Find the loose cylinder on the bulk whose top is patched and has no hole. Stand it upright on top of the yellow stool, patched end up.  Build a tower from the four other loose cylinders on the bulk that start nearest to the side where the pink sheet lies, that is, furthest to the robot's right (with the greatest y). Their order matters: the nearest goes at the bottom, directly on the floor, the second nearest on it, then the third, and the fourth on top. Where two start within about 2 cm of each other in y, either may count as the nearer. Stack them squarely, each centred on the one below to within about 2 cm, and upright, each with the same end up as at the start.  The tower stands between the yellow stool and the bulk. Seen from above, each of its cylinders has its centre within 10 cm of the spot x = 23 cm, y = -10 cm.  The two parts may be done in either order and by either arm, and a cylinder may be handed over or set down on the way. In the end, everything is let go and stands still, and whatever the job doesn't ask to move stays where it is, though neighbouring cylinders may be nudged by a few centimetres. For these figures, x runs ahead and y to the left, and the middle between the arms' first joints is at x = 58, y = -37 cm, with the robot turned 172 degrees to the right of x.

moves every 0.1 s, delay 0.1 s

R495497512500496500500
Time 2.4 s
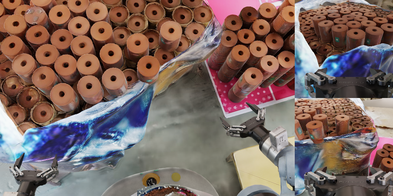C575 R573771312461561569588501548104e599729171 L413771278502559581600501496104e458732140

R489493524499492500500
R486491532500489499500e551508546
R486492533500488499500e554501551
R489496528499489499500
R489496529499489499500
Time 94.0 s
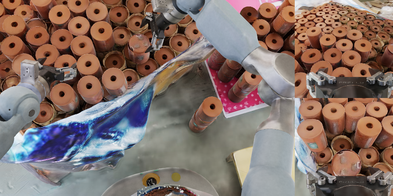C575 R496777377451587491482500598099e589706312 L430752351513571569598500481100e373677225

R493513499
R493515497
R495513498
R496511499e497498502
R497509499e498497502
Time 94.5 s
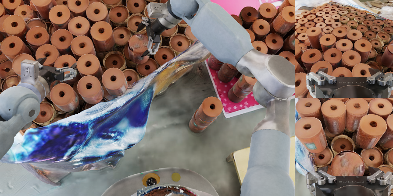C575 R493783376450586491482500598099e586708312 L430752351513571569598500481100e373677225

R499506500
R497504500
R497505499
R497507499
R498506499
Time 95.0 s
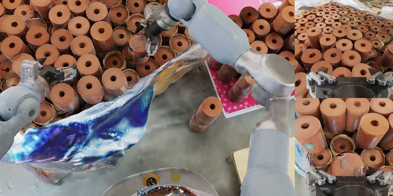C575 R491785376451587491482500598099e585708312 L430752351513571569598500481100e373677225

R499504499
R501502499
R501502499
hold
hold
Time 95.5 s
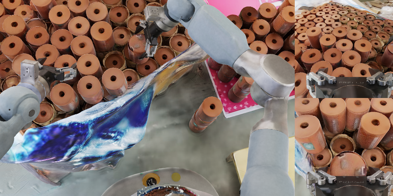C575 R491787376451587491482500598099e584708312 L430752351513571569598500481100e373677225

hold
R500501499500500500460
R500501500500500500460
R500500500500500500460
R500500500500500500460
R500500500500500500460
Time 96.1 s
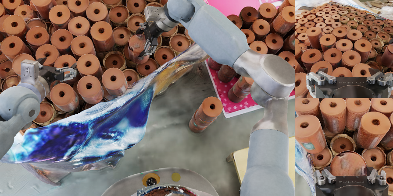C575 R491787376451586491482500598079e585708312 L430752351513571569598500481100e373677225

R500500500500500500460
R500481500
R500462500
R497445504
R495440504
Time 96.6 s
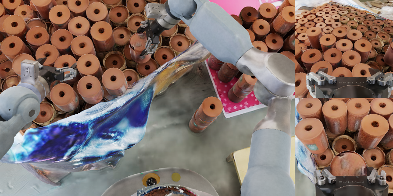C575 R493779375452587490483502598079e586706313 L430752351513571569598500481100e373677225

R496462502
R497484502
R498496500
R498497500
R498496500
R498496500
R498496500
R498496500
R498496500
R498497501
R499497501
R499497501
R499497501
R513497497
R526497492
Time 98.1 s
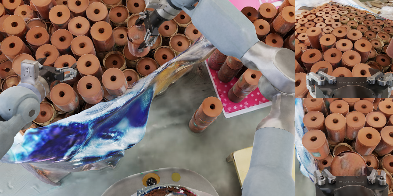C575 R492767375451587491482500598079e589700313 L430752351513571569598500481100e373677225

R535500490500502500490
R533502486500503500490
R529501487
R529500487500502500490e529493484
R531500487500503500490e529491482
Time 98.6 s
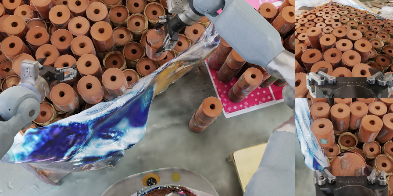C575 R509767371450587493486500599079e604700306 L430752351513571569598500481100e373677225

R533501489
R531500489500502500490
R531502486500503500490
R531501488500503500490
R531501488500503500490
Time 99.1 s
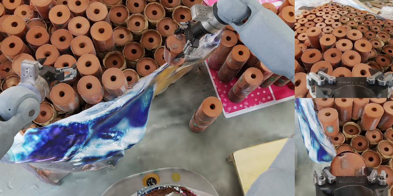C575 R526767366451587496492500600079e618697297 L430752351513571569598500481100e373677225

R531501487500503500490
R531501487
R530501487500502501490
R531502486500503501490
R532503487500503500490
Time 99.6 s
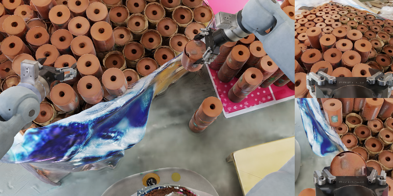C575 R542767360450586498497500600079e629694286 L430752351513571569598500481100e373677225

R530502486500503500490
R530502485500503500490
R531503485500503499490
R529503484500503500490
R529503482500503500490
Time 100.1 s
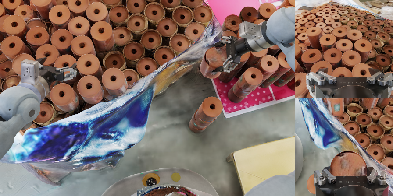C575 R559768353450587501503500600079e638690273 L430752351513571569598500481100e373677225

R530505483
R529505482500502500490
R529507480499503500490
R529507479499504500490
R527507478500503500490
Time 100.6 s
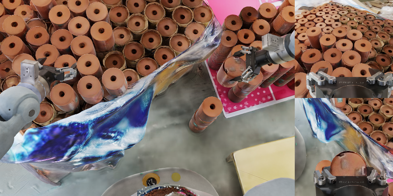C575 R574769345450586504508500600079e644684260 L430752351513571569598500481100e373677225

R528508476500503499490
R526509477499503499490
R523510474499503500490
R522510472
R522511472499503500490
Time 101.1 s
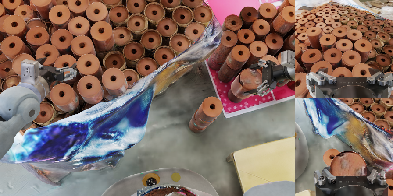C575 R587772335450586507513500599079e647676247 L430752351513571569598500481100e373677225

R518512472499503500490
R517513468499503500490
R515513468499503500490e498475483
R514513467499503499490e496474486
R513514466499503499490
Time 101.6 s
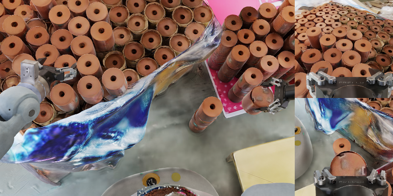C575 R597778321451586510519500598079e648666237 L430752351513571569598500481100e373677225

R511513467
R512514466499503500490
R513515466499503500490
R512515466498503500490
R512516468499503500490
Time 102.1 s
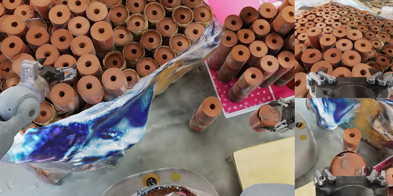C575 R604784306451586512524500597079e646657230 L430752351513571569598500481100e373677225

R513517467499503500490
R513517467499503500490
R512518468499503500490e497489504
R512520468499503500490e498491507
R512520467498503499490
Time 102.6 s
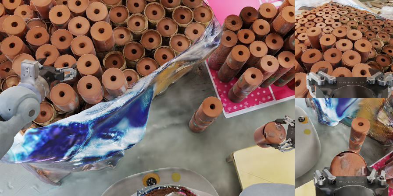C575 R609792292451586516529499596079e645652229 L430752351513571569598500481100e373677225

R513522469498503499490
R512524471499503500490
R512524472499503500490
R512526473499503500490
R511529475499503499490
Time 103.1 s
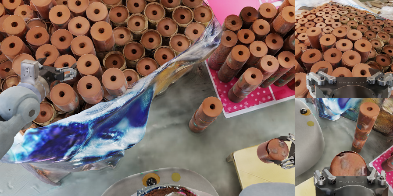C575 R615803280452586518535499594079e645654233 L430752351513571569598500481100e373677225

R510529475498503499490
R509529478498503500490
R509533481499503500490
R508532483499503500490
R507532485
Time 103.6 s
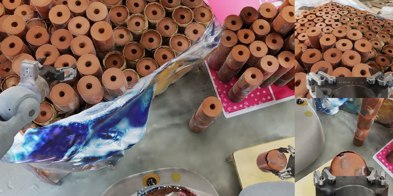C575 R618818272453586521540500592079e647664242 L430752351513571569598500481100e373677225

R506530489499502499490
R505526491
R504520491
R505513493
R504510494
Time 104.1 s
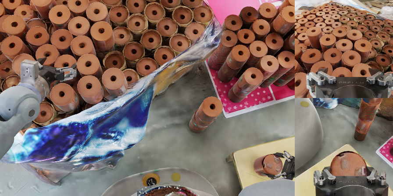C575 R620831269454586522542500591079e647675250 L430752351513571569598500481100e373677225

R503511495499501500490
R502510495
R502508495
R503507495
R502506495
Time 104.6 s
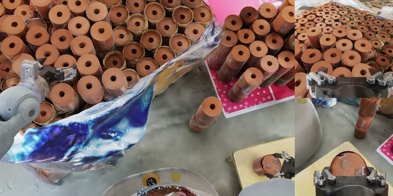C575 R620835269454586522543500590079e647680253 L430752351513571569598500481100e373677225

R502506495
R503506495
R502505494
R502502495
R503501495
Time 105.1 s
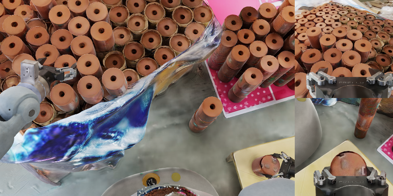C575 R620838269454586522543500590079e646682254 L430752351513571569598500481100e373677225

R503501495
R502501495
R502501495
R502501495
R503501495
R502501495
R502501495
R502501495
R502501495
R502501495
R502501495
R502501496
R502501496
R502501496
R502501496499500499522
R502501496499500499522
R500500499500500500519
R497499505501500501507
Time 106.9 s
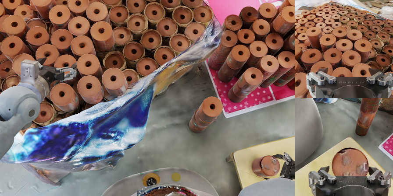C575 R621838267455587521543501590096e646682254 L430752351513571569598500481100e373677225

R497499505
R497499505
R497499505
R497499505
R502480502
R507461499
R512451497
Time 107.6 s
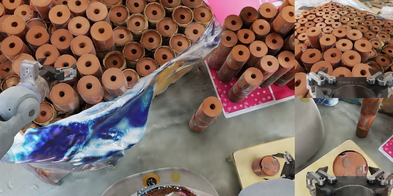C575 R622833266455587521543501590099e647678252 L430752351513571569598500481100e373677225

R508450498
R503470502
R499491504
R495499503
R498500502
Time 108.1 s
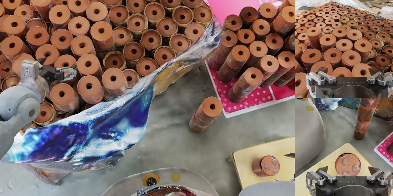C575 R625818265455587521543501590099e647663242 L430752351513571569598500481100e373677225

R499500502
hold
hold
hold
hold
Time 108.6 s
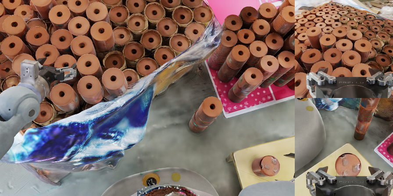C575 R625818265455587521543501590099e647663242 L430752351513571569598500481100e373677225

hold
hold
hold
hold
hold
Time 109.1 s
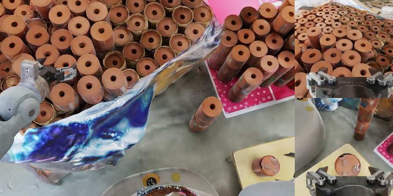C575 R625818266455587521543501590099e647663242 L430752351513571569598500481100e373677225

hold
hold
hold
hold
hold
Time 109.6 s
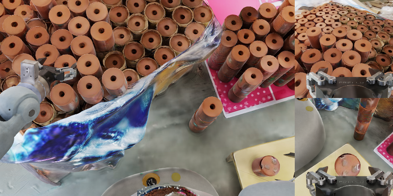C575 R625818266455587521543500590099e647663242 L430752351513571569598500481100e373677225

done
